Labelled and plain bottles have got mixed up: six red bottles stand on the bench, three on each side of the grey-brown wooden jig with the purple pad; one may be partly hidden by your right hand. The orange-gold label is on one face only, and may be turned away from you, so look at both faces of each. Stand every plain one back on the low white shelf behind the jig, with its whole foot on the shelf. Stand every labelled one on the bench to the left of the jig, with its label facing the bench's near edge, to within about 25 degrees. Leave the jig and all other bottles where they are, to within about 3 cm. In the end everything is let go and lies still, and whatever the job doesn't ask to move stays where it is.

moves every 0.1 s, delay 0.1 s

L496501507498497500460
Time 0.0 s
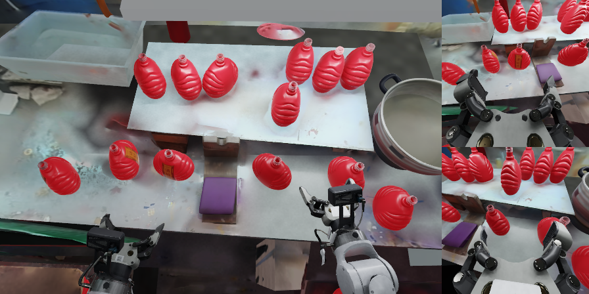C566 R571680306485525596599501515121e585673167 L451674283516524596599502483120e418649149

L492502513497493500460
L489500521496489500472
L487502526494487500491
L487499529495487499500
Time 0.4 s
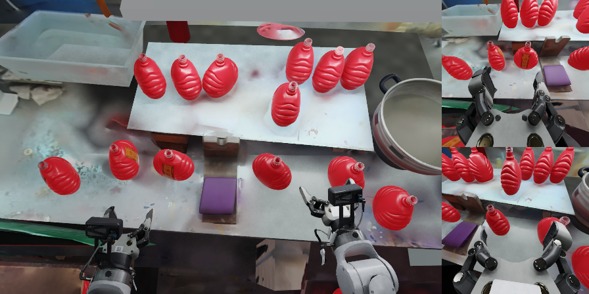C566 R571680306485525596599501515121e585673167 L446676289503531595600503496081e421655154

L486500530495486498500
L486500530495486498500
L487500530495486498500
L486500530494486498500
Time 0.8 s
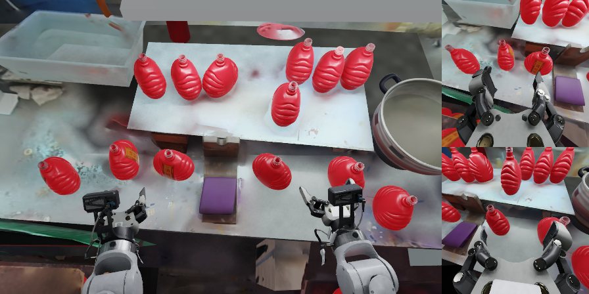C566 R571680306485525596599501515121e585673167 L440677301483540590598502517080e427665170

L486500531494487498500
L486499531495486497500
L486500531495486497500
L487500531495486497500
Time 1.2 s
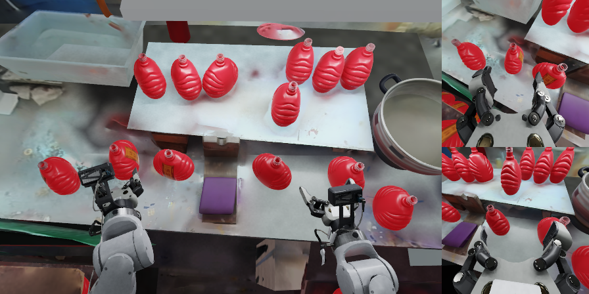C566 R571680306485525596599501515121e585673167 L433678312466549580593502538080e434671189

L486500531495486496500
L486500531496486496500
L484500530496485496500e529492547
L485501527496487496500e532490543
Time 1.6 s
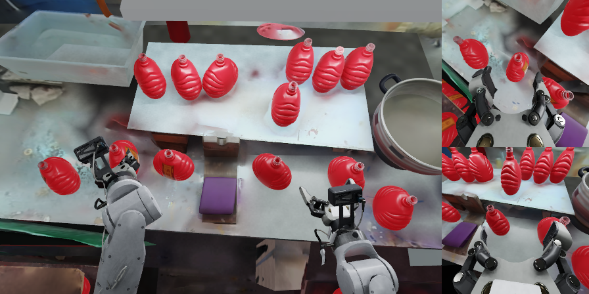C566 R571680306485525596599501515121e585673167 L427679324453557568583501556080e441670208

L489502523496489495500
L490501518497491496500
L495499511499495498500e519492517
L496500508499496499500e523493514
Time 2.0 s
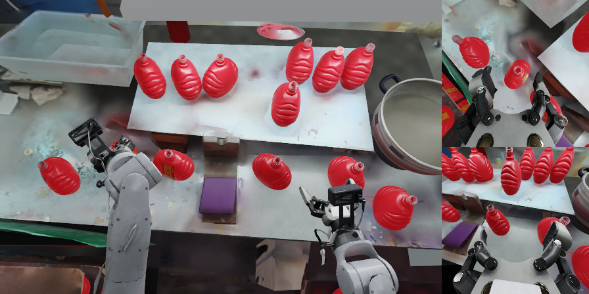C566 R571680306485525596599501515121e585673167 L423680332447562557574501568080e450666222

L496503508498495497500
L495501509499495498500
L495499508499496498500
L497500507499497498500e512491512
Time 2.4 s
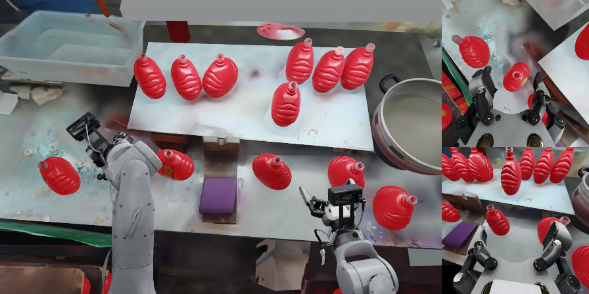C566 R571680306485525596599501515121e585673167 L421681335445565553569500572080e456663227

L495499507499496499500e514491512
L498502506499496498500
L497500506499497499500
L498500503
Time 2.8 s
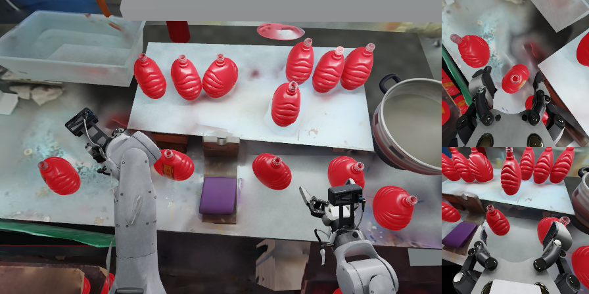C566 R571680306485525596599501515121e585673167 L420681338443566549566501575080e459660231

hold
hold
hold
L499510499500500500475
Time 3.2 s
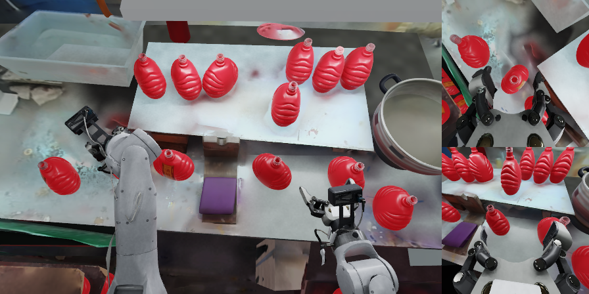C566 R571680306485525596599501515121e585673167 L420681338443567548565501576080e459659232

L500518499500500500475
L501520497499500499485
L501516498
L501513499
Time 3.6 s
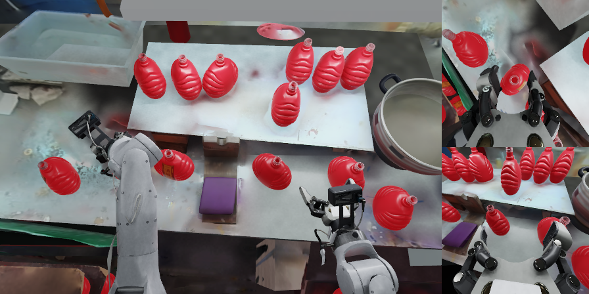C566 R571680306485525596599501515121e585673167 L420686338443567548565501576056e459660231

L501512499
L501510499e507500498
L501509500e507500499
L502510499
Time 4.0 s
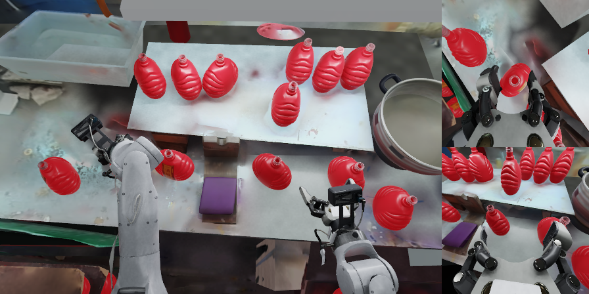C566 R571680306485525596599501515121e585673167 L420690338443567548565501576056e460661230

L501509499
L501507499
L501505500
L501502500
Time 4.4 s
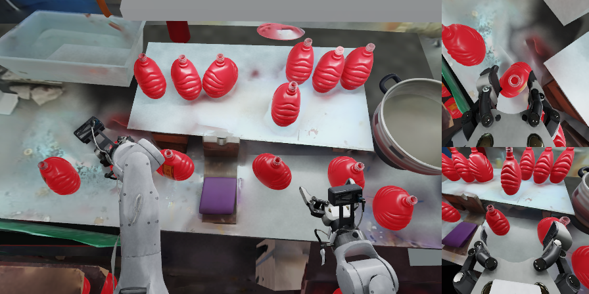C566 R571680306485525596599501515121e585673167 L420693338443567548565501576056e461661230

hold
hold
hold
L500500500501500500460
L500500500501500500460
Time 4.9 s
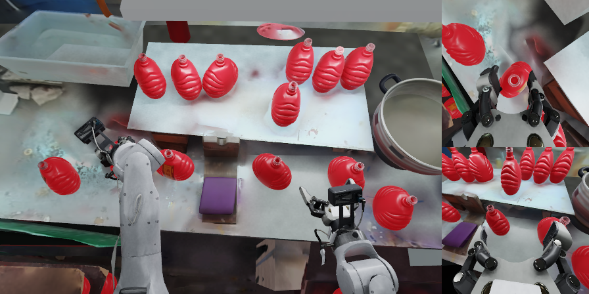C566 R571680306485525596599501515121e585673167 L420693338443567548565500576049e461661230

L500501499500500500460
L500500500500500500475
L500500500500500500475
L500500500500500500476
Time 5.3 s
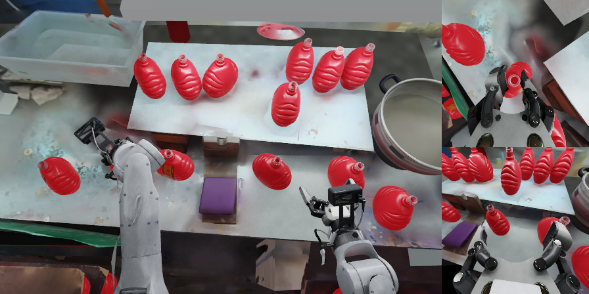C566 R571680306485525596599501515121e585673167 L420693338443567548565500576024e461661230

L500480500
L500460500
L498463505502500502490
L497478506503500502490
L499495502
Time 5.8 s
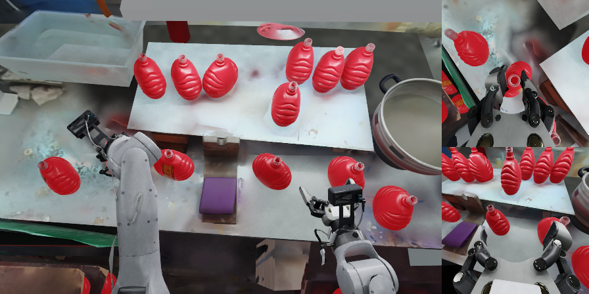C566 R571680306485525596599501515121e585673167 L420685337444568547565501576024e461660231

L499495502
L499495502
L499494502
L499495502
L499496502
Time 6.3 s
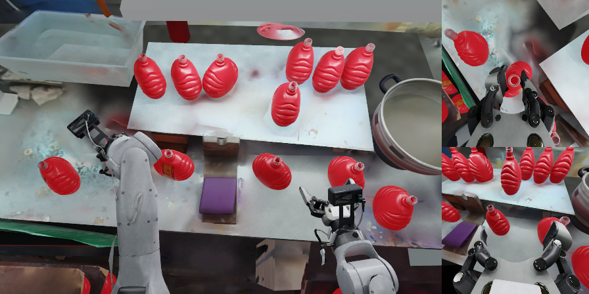C566 R571680306485525596599501515121e585673167 L420684338444568548565501576024e461660231

L499497501
hold
hold
hold
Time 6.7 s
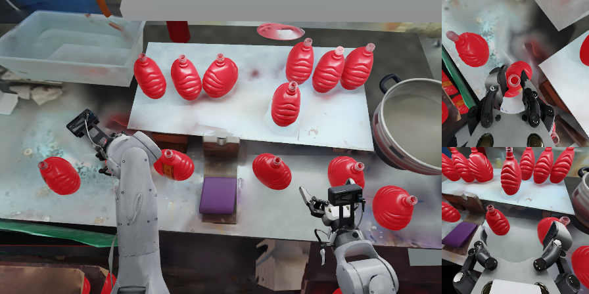C566 R571680306485525596599501515121e585673167 L420683338443567548565500576024e460660231

hold
L500501497500505500490
L500501494500510500490
L498503488500514500490
L498504485500517500490
L497504484500518500490
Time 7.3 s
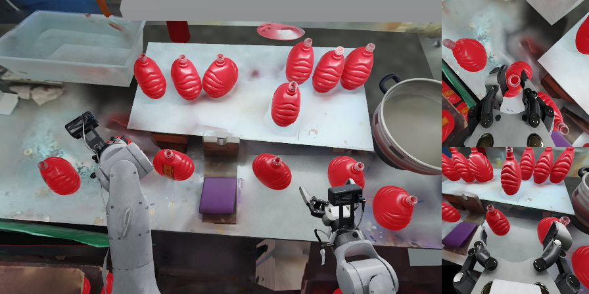C566 R571680306485525596599501515121e585673167 L420683336453567558578501563024e457664225

L497504484500518500490
L495503483500518500490
L495503483500518500490
L495503483500517500490
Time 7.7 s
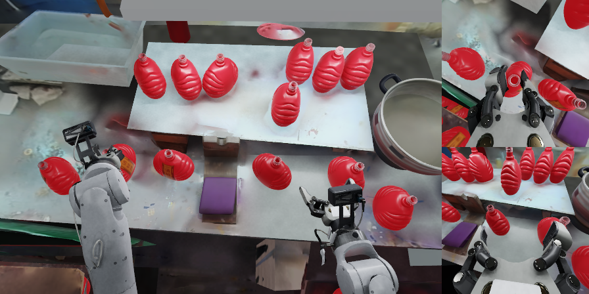C566 R571680306485525596599501515121e585673167 L420684331471567569593501538024e450669214

L495504483500517500490
L495503483500518500490e474503479
L494503483500518500490e472501481
L494502484500518500490
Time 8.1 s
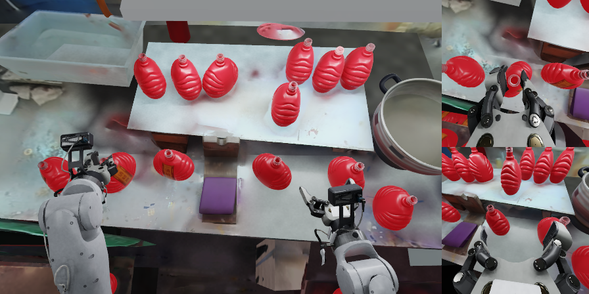C566 R571680306485525596599501515121e585673167 L420685325492566574600501510024e441671206

L494503484499517500490
L494502484499517500490
L494503484500518499490
L494504484500518499490
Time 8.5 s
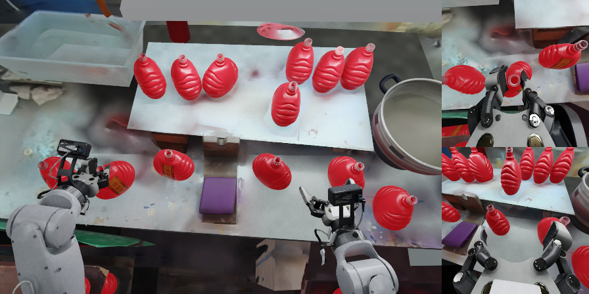C566 R571680306485525596599501515121e585673167 L420685319514566574598501481024e430669201

L493504484499517500490
L494503484499517500490e466487491
L494503485499518499490e461483490
L495505484499519500490
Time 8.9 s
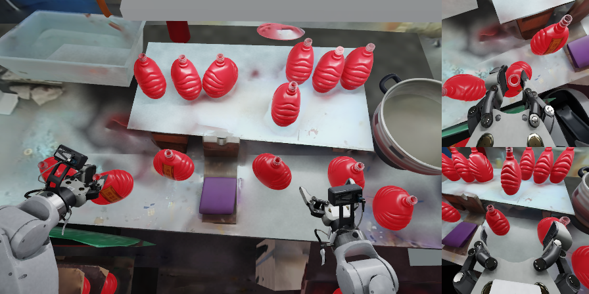C566 R571680306485525596599501515121e585673167 L419685313534566567589501454024e419665199

L496506484499518500490
L496507485499517499490e465476495
L496507487499515499490e463472495
L495507490498510500490
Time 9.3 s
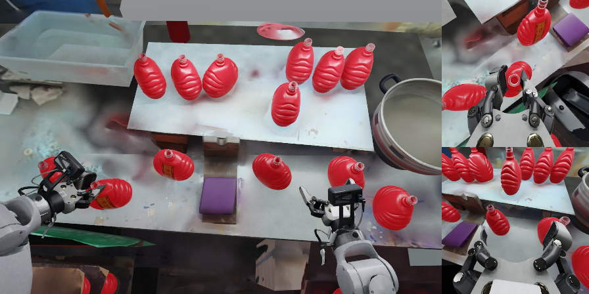C566 R571680306485525596599501515121e585673167 L418687308551566556573502432024e406658197

L497508495499504500490
L499507498
L499508497499501499490
L499509497e487487498
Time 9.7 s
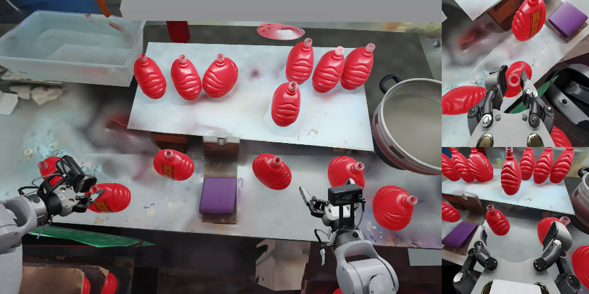C566 R571680306485525596599501515121e585673167 L418690306554567551568502426024e400652197

L497508498500501499490e487487498
L497509497499502500490
L498506498
L498500501
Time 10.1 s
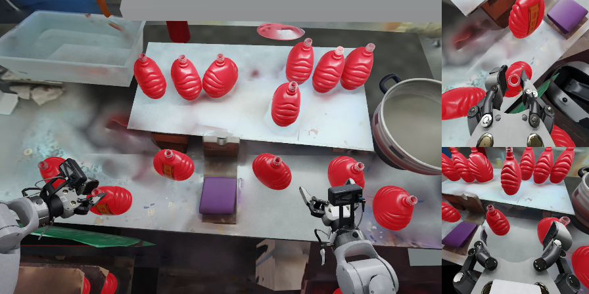C566 R571680306485525596599501515121e585673167 L418693305556567549566501425024e396648197

L498500500e494493498
L498500500e494493498
L497501499
hold
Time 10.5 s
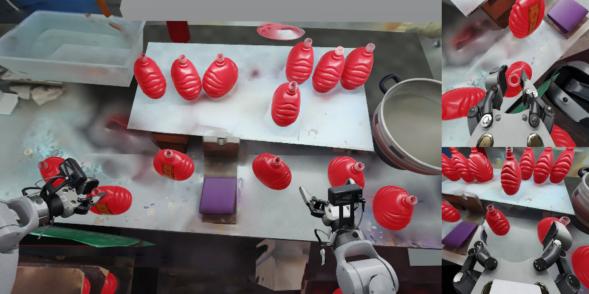C566 R571680306485525596599501515121e585673167 L418693305556567549565501424024e395647197

hold
hold
hold
hold
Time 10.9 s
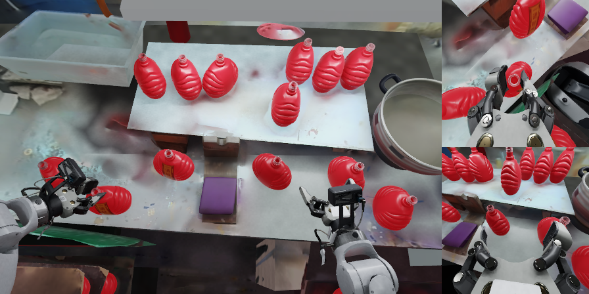C566 R571680306485525596599501515121e585673167 L417693305556567549566501425024e395647197

hold
hold
L501500500500500500540
L501500500500500500540
L500501499500500500540e490487498
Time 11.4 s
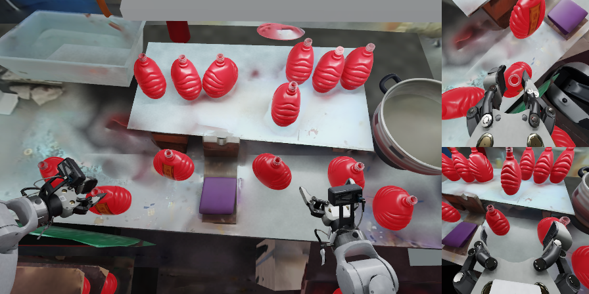C566 R571680306485525596599501515121e585673167 L417693306556566550566500425040e394646197

L500501499500500500529e487483498
L499491497499501501515
L500476499500500500506
L491470504501497501500e480467498
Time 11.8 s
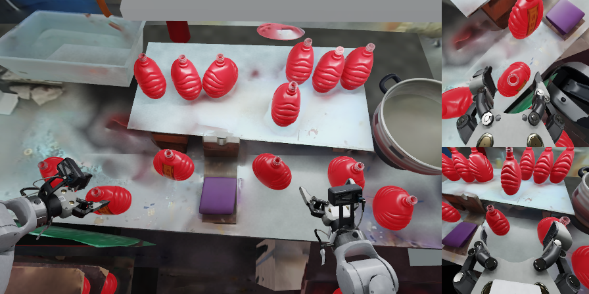C566 R571680306485525596599501515121e585673167 L417690305556567549566500425078e391642196

L485474506500495501500e480465499
L477485507500494501500
L472492510500492500500
L468495513500490500500
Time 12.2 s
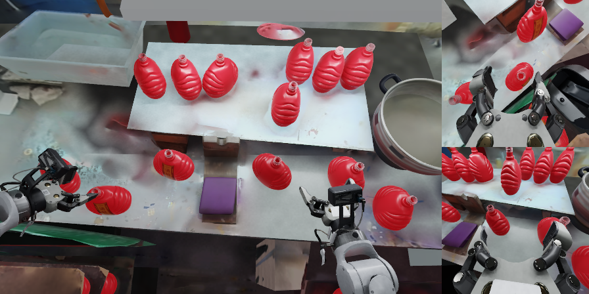C566 R571680306485525596599501515121e585673167 L411681308552567553571500429078e386633196

L467496514501489500500e493484504
L467499513501489500500e493485505
L466501511500490501500
L467500512500490500500
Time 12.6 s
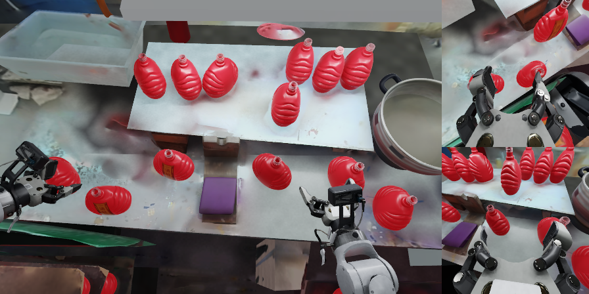C566 R571680306485525596599501515121e585673167 L398681313544567560580500440078e384630198

L467499513501490500500
L467499514501490500500
L466499514501489500500
L478498509501493501500e497491505
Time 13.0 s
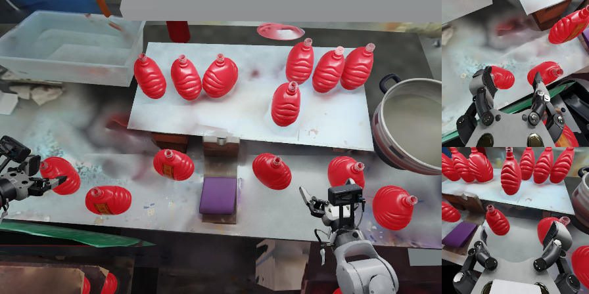C566 R571680306485525596599501515121e585673167 L386681318537567565587499451078e385631201

L480498507501494501500e496490504
L476498507501493501500
L475498508501493501500
L484499505501496501500
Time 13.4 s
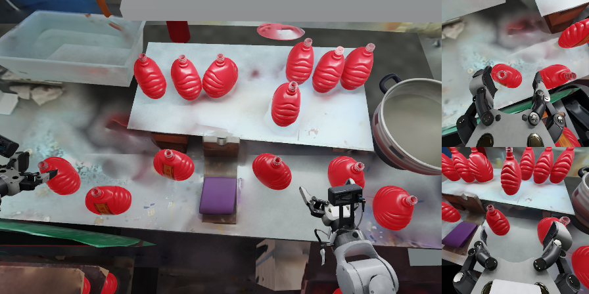C566 R571680306485525596599501515121e585673167 L379681321531567568591499459078e385630204

L486498505501496501500
L485498505501496501500
L485498504501496501500
L486498503501496501500
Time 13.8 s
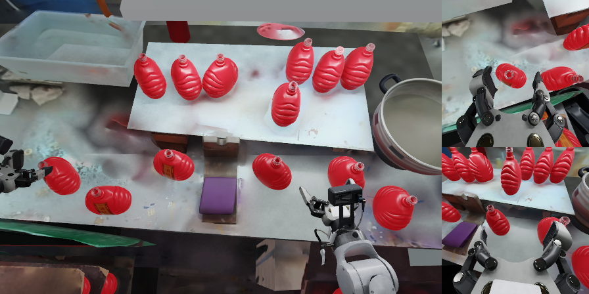C566 R571680306485525596599501515121e585673167 L375681323529567569593499462078e386631206

L486498503501496501500
L486498504501496501500
L486498504501496502500
L488498503501497502500e496491501
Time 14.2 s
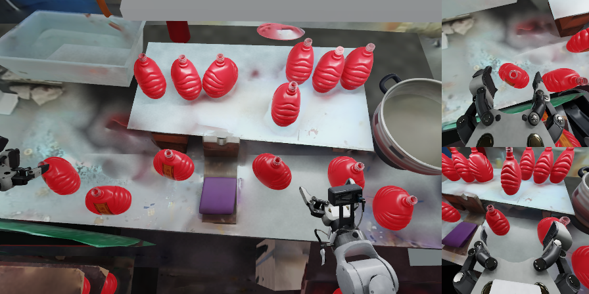C566 R571680306485525596599501515121e585673167 L373681324526567570594499465078e386631208

L491498501e496491500
L491498500
L492497500
L492497500
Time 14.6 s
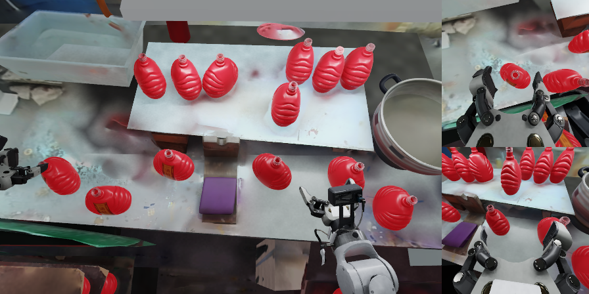C566 R571680306485525596599501515121e585673167 L372681324526567570594499466078e386630208

L492497500
L495499500
L497500500
L498499500
